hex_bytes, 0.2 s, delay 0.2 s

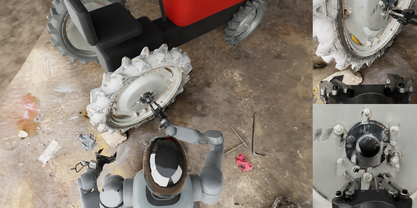R -30 1286 789, -54 -3 84, 75 -48 46, 29. L -308 1265 383, 20 60 77, 97 -3 -23, 97. Camera 1645, 1 86 51, 100 -1 0

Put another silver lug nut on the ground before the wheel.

7FF801815800800800FFF800800800800800800000
